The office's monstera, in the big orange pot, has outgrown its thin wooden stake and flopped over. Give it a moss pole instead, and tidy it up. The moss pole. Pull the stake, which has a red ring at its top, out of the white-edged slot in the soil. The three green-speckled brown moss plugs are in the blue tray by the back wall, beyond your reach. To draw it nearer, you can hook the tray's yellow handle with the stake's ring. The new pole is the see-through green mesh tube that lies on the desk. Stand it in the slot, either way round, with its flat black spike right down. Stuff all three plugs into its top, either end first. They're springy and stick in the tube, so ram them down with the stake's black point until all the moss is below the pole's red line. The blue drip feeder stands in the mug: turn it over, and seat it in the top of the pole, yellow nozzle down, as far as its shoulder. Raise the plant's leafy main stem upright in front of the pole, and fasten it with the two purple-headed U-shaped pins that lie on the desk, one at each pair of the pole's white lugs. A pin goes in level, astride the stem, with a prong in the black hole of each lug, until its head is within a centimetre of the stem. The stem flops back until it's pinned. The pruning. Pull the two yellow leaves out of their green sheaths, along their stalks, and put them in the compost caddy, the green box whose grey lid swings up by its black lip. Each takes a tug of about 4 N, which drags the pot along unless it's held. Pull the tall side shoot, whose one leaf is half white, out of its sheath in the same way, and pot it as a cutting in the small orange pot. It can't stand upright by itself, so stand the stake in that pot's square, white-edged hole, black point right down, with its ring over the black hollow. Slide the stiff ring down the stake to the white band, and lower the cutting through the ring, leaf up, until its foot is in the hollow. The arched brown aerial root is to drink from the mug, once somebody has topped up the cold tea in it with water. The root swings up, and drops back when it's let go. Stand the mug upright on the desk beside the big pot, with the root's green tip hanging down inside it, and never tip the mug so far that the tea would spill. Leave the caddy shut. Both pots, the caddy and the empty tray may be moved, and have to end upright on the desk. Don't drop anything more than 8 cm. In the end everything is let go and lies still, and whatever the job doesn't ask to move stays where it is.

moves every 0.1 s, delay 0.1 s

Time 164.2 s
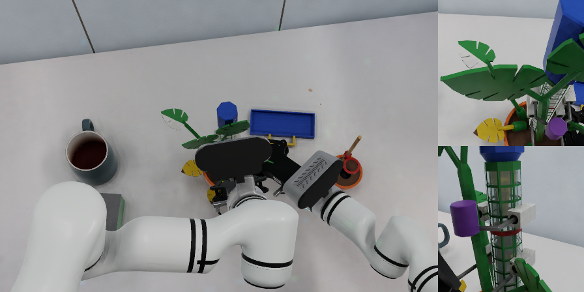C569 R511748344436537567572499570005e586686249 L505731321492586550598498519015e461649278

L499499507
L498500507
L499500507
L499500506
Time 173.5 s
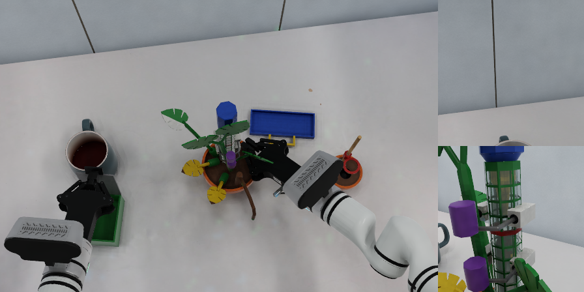C569 R511748344436537567572499570005e586686249 L447729323506542591600500493000e412679206

L500499506
L500499505
L499499503
hold
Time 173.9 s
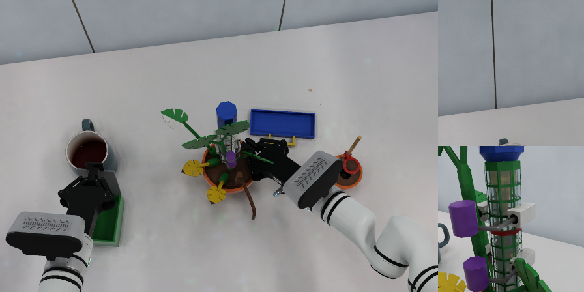C569 R511748344436537567572499570005e586686249 L447729324506542591600500493000e412679207

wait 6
L501498496
L501497492
L510498485497502500514
L518498481494503501508
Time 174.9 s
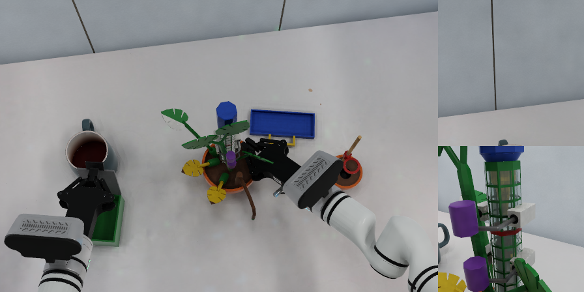C569 R511748344436537567572499570005e586686249 L448728322507543590600501492002e411679208

L527500485492504502517
L532503491490505502511
L532503494491505501508
L534503495492505501517
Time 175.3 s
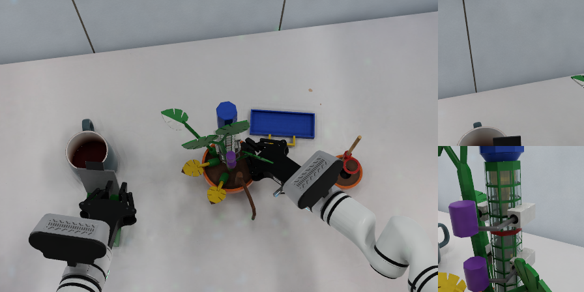C569 R511748344436537567572499570005e586686249 L460729317511555583599503485018e409678216

L536505494491506502516
L539504495490506502511
L539504495490506502514
L541504495490506501513
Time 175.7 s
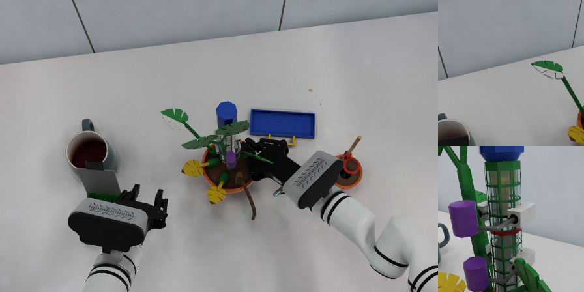C569 R511748344436537567572499570005e586686249 L473732314514566574597504477038e414680229

L539503495491506501508
L524502496495504501500
L520502497495504501500
L519504496494503501500
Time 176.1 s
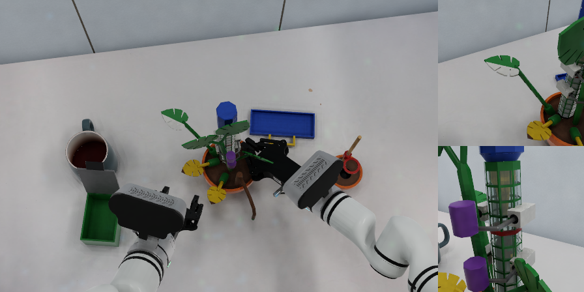C569 R511748344436537567572499570005e586686249 L483734313517574566596504471046e421681240

L523501496495503500500e517502515
L518502496496503501500
L515501497497503501500
L512501498497502500500
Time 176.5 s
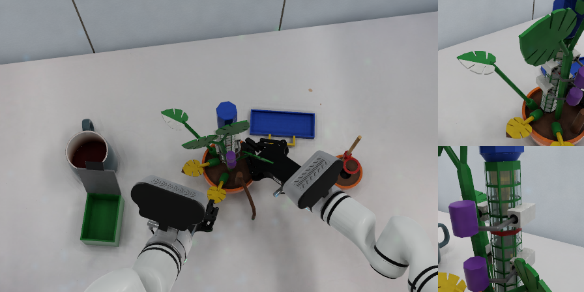C569 R511748344436537567572499570005e586686249 L491734312519577560594503467046e426682245

L509501498
L508501498498501500500
L508501498498502501500e503494513
L508501499498502501500e503493514
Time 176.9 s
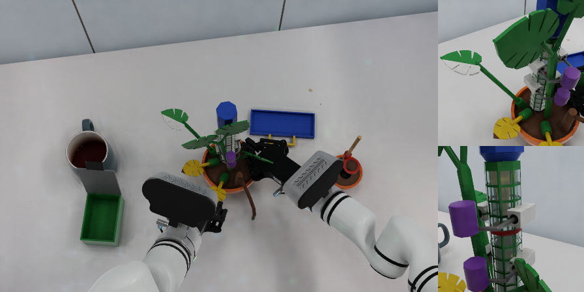C569 R511748344436537567572499570005e586686249 L494735311520579558594502465046e428681248

L506501499
L503501499
L502500499
Le499496505
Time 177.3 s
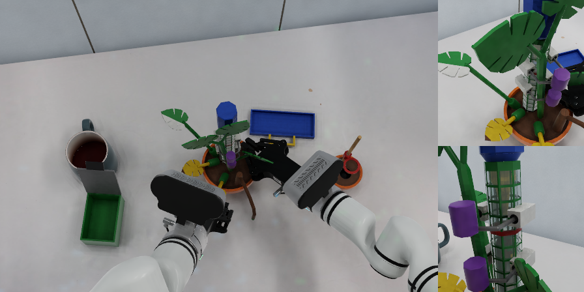C569 R511748344436537567572499570005e586686249 L495735311520580557593502464046e429680251

Le499496505
hold
hold
hold
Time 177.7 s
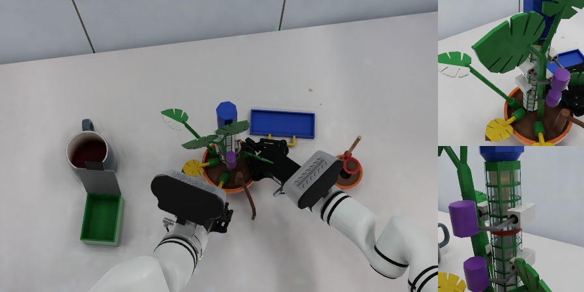C569 R511748344436537567572499570005e586686249 L495735311520580557593502464046e429679252

hold
hold
L502504502499500500500
L503507505
L504512508
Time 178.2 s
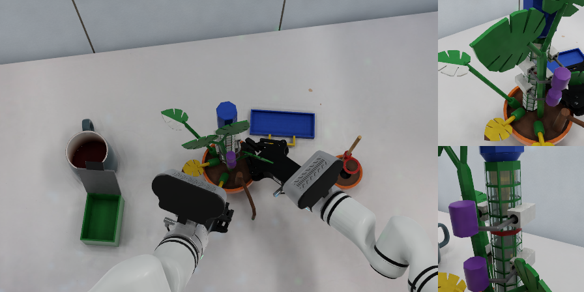C569 R511748344436537567572499570005e586686249 L496736312519580556593502464046e429679252

L505513509
L504512508e500496506
L504507505500501499500e498494507
L501505506
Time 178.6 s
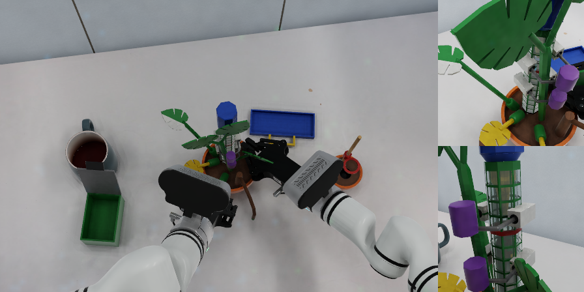C569 R511748344436537567572499570005e586686249 L498741315521580556593501464046e430679253

L500507505
L501507504
L502506503
L502505503
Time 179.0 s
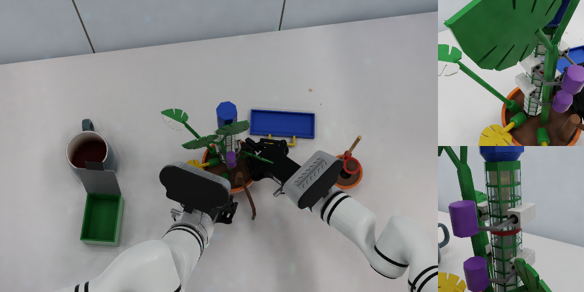C569 R511748344436537567572499570005e586686249 L498743317521580556593501464046e430678255

L502505503e500495507
L502504503e500494508
L500501504500500500460
L499501501500500500460
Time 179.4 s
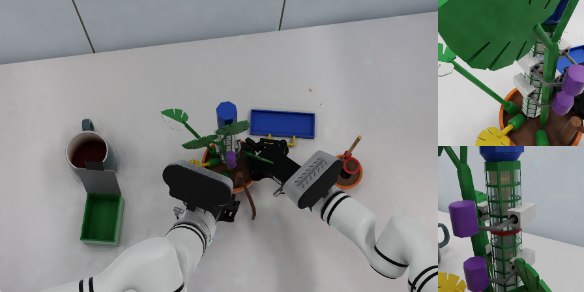C569 R511748344436537567572499570005e586686249 L498745318521580556593501464034e430677256

L500501500500500500466
L500500500500500500467
L500500500500500500467
L500500500500500500467
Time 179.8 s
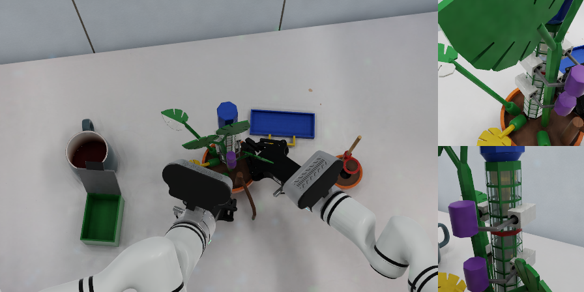C569 R511748344436537567572499570005e586686249 L498745318521580556593501464033e431676257

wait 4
L500500500499500501490
L500499500497500501490
L500498499496500501490
L499497498496500501490
L499497496
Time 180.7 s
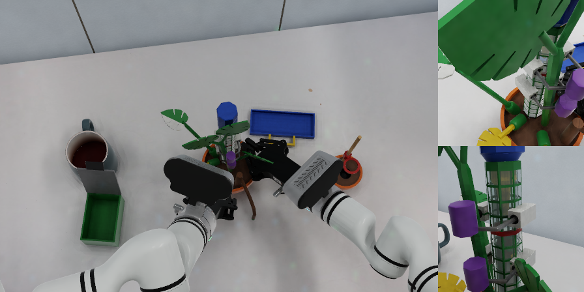C569 R511748343435537567572499570005e586686249 L498744318520583552593501464033e431675258

L498496495
L499497496e497494505
L498497496e497494506
L498496496
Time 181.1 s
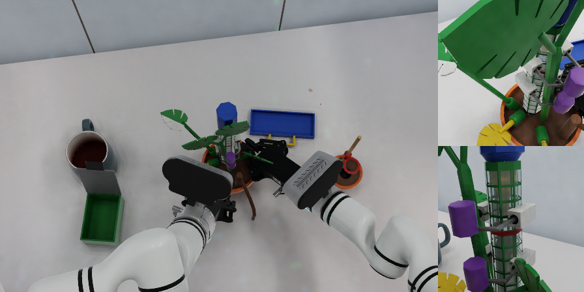C569 R511748343435537567572499570005e586686249 L498743316519583552593501464033e430674259

L498497496
L498498497
L497499497
L498499499
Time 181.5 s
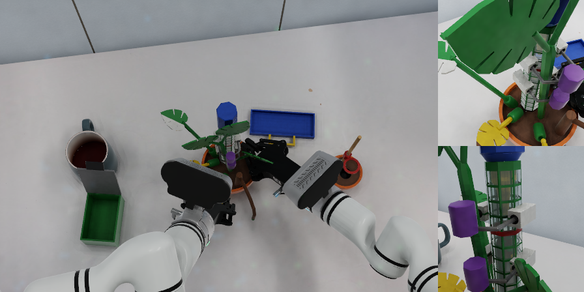C569 R511748343436537567572499570005e586686249 L498742315520583552593500464033e429673260

hold
hold
hold
hold
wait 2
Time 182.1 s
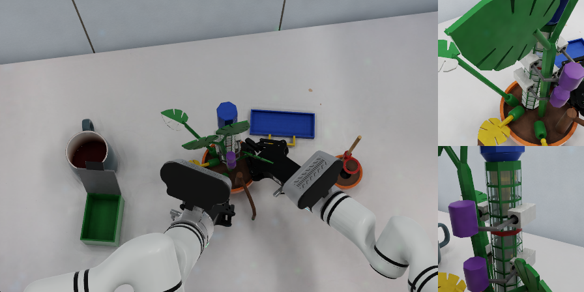C569 R511748343436537567572499570005e586686249 L497742315520583552593501464033e429673260

hold
L496498498500499501490
L493496496
L482491494497496503490
L470488492494493504490
L479492495496495503490
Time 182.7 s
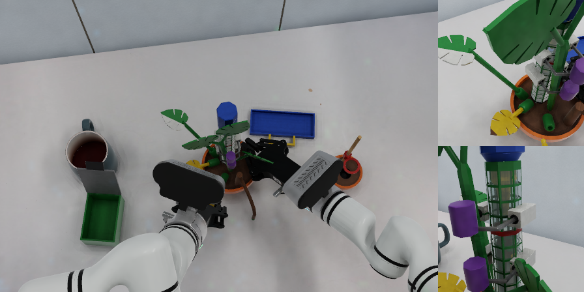C569 R511748343436537567572499570005e586686249 L491739312514586549595502469033e427672260

L477495497495496501490
L471493497493496500490
L463493499492494500490
L463497498495495498490
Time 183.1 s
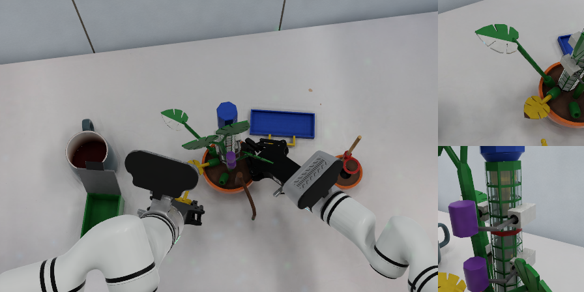C569 R511748343436537567572499570005e586686249 L480736311511590542597500475033e420668259

L462499498498496495490
L462501497498496494490
L461503497502495496490
L461506496506494498490
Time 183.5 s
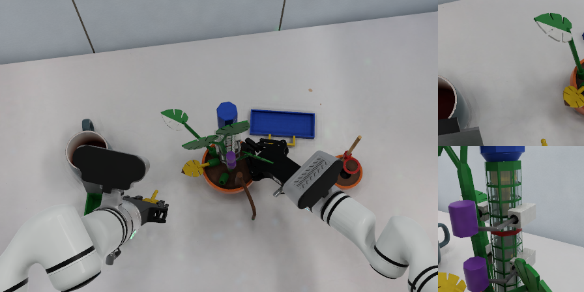C569 R511748343436537567572499570005e586686249 L466735311515589542598493479033e408665250

L463507495506494498490
L478505496503497499490
L482506498503497501490
L484506500505496502490
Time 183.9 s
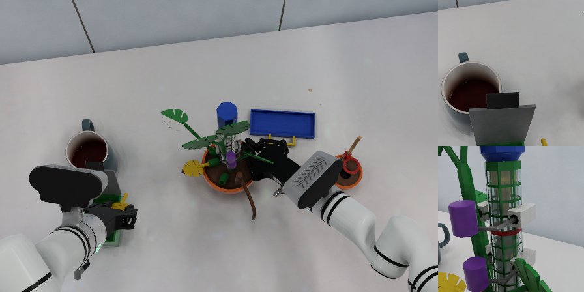C569 R511748343436537567572499570005e586686249 L456737310514586549599493484033e401666238

L482508498504495503490
L488506498503497501490
L491505498502498501490
L491505498
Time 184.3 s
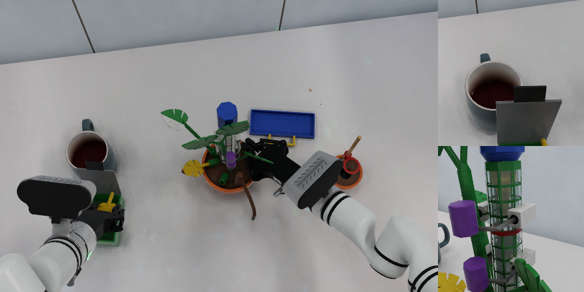C569 R511748343436537567572499570005e586686249 L450740309508584554599497489033e401668233

L496503499
L496502499501499501490e502504494
L495503500501498501490e503506493
L495504499501498501490
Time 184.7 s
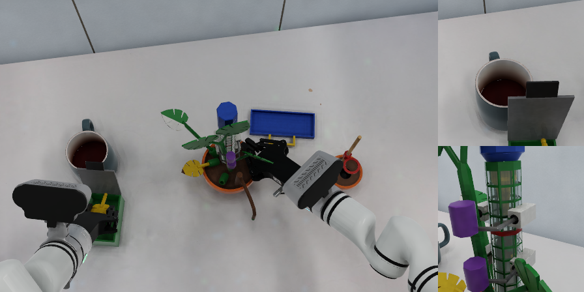C569 R511748343436537567572499570005e586686249 L448741309506584555600499491033e401668231

L495504500
L496504499501498501490
L498502499
L501502499
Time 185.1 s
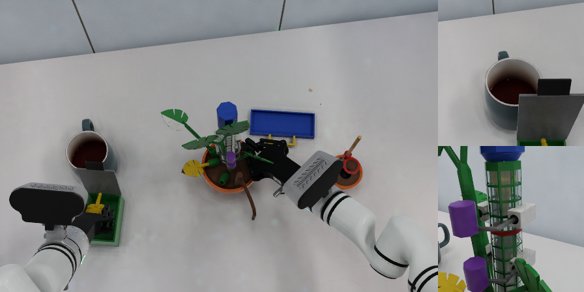C569 R511748343436537567572499570005e586686249 L445742309504583556600500493033e402670229

hold
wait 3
L501505499
L501510500501500499490
L501515500
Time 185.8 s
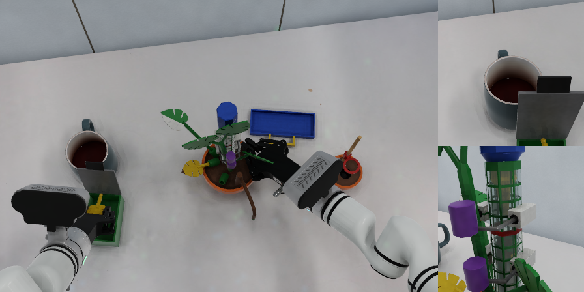C569 R511748343436537567572499570005e586686249 L446744310504582557600500493033e402671228

L500518500
L501515499
L501510499
L501504500501500499514
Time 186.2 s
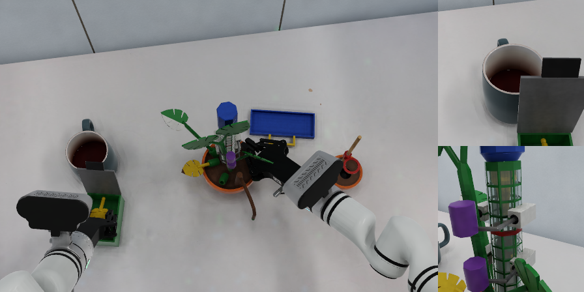C569 R511748343436537567572499570005e586686249 L446749310504582557600499493033e404673226

L500502500500500499513
L499501499500500500512
hold
hold
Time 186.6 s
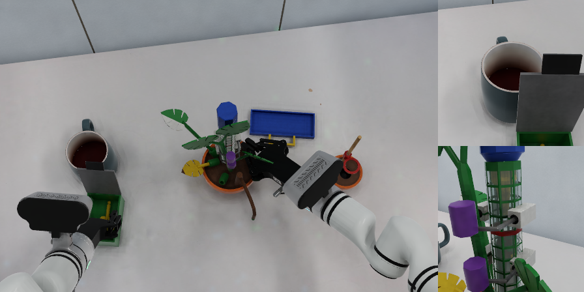C569 R511748343436537567572499570005e586686249 L446750310505582557600499493045e404673226

hold
hold
L501496497
L501491495
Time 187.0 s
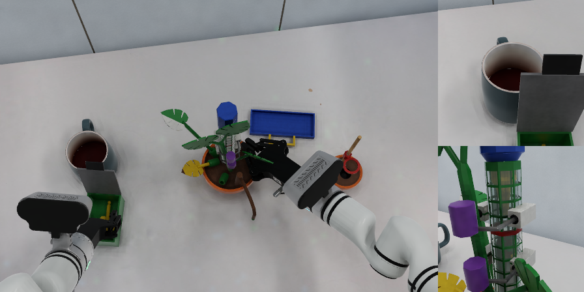C569 R511748343436537567572499570005e586686249 L446749309505582557600499493045e404673226

L507484493499503503500
L513479492498504505500
L526480499498507505500
L533486504497509506500
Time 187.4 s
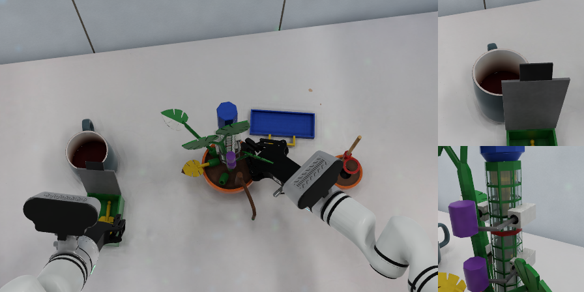C569 R511748343436537567572499570005e586686249 L451742306503584555599504488045e405673231

L534488506497510506500
L534489510497510504500
L533490514495511503500
L531489516495511503500
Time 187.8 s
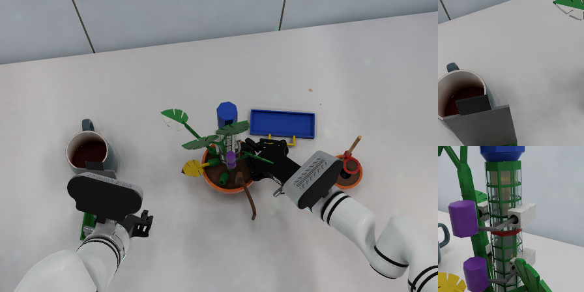C569 R511748343436537567572499570005e586686249 L464738310505587549596510473045e412672246

L530489519495512501500
L528490521494514500500
L520492517496510500500
L515493516496510498500
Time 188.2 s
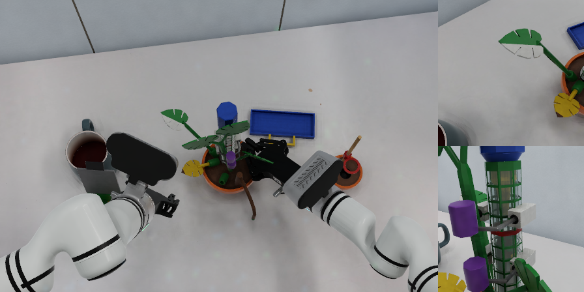C569 R511748343436537567572499570005e586686249 L474735317511590541590509456045e417666259

L513495515495513497500
L508494514498509497500
L506496511499510496500
L506497511498513495500
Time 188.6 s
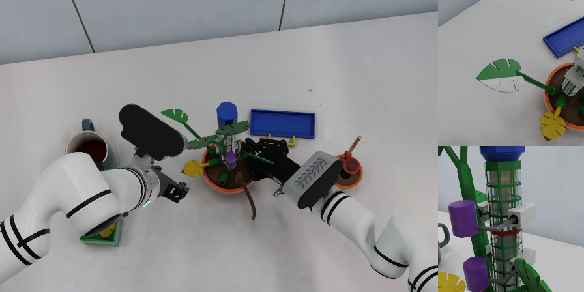C569 R511748343436537567572499570005e586686249 L479734321522592534580503440045e417662263

L502497510499508497500
L503499507501509496500
L505500506501515495500
L500501505500508496500
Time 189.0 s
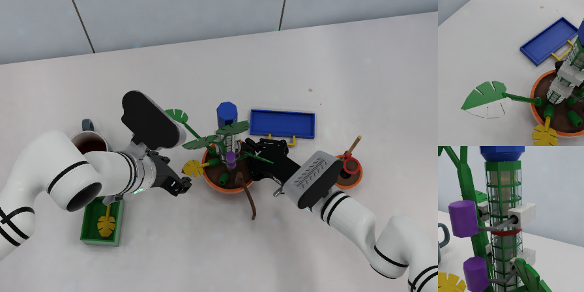C569 R511748343436537567572499570005e586686249 L481734324533590528567499426045e416660263

L502501504502508496500
L505502503504514495500
L503503504504514495500
L503503504505513495500
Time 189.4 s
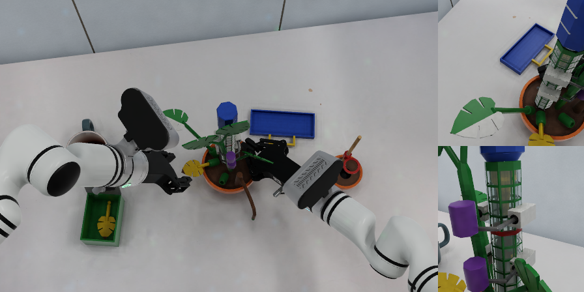C569 R511748343436537567572499570005e586686249 L482735326543587526553499415045e414660262

L503502503504509496500
L502502502502505497500
L502500502
hold
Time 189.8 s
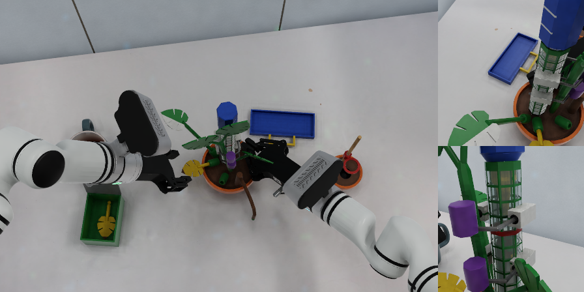C569 R511748343436537567572499570005e586686249 L483735326548584525544501410045e414661261

hold
hold
hold
hold
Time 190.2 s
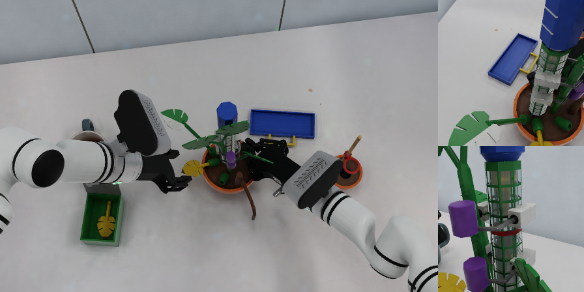C569 R511748343436537567572499570005e586686249 L483735327549584525544501410045e415662261

hold
L502504501
L505508502
L508513503
L509514503
L509513503500501499500
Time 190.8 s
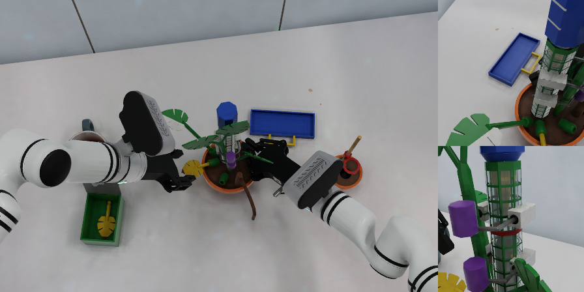C569 R511748343436537567572499570005e586686249 L485740328549584525544501410045e417663261

L507509502
L506507501
L506505502
L505506501
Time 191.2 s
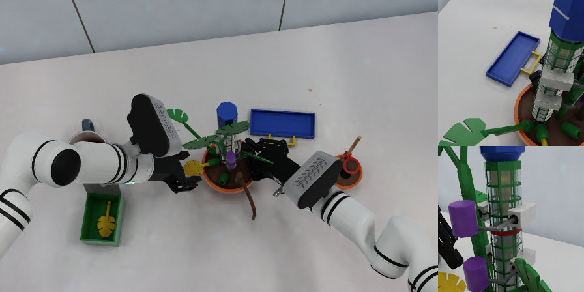C569 R511748343436537567572499570005e586686249 L487743329550583525544501410045e420665262

L504506501
L503506501
L504505501
L504505501
